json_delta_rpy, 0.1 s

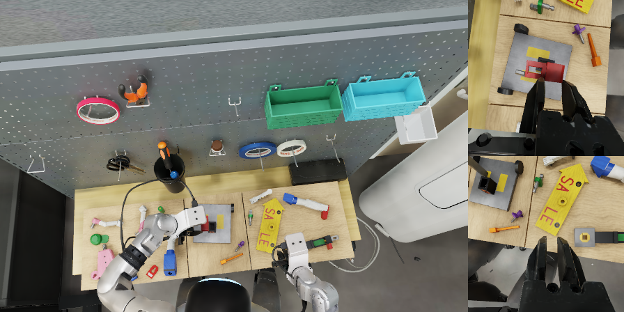R 199 -146 184, 53 30 -79, 27 -95 -18, 12. L 257 102 148, 14 -58 -80, -99 -16 -6, 22. Camera 75 -10 1257, 36 2 -93, 8 -100 1

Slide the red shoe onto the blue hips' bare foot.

{"right": {"position": {"x": -2.7, "y": 21.9, "z": 4.6}, "rotation": {"roll": 6.6, "pitch": -0.6, "yaw": 3.0}, "grip": 0.30}, "left": {"position": {"x": -11.1, "y": -7.7, "z": 5.9}, "rotation": {"roll": -4.8, "pitch": -3.4, "yaw": 3.1}, "grip": 0.00}}
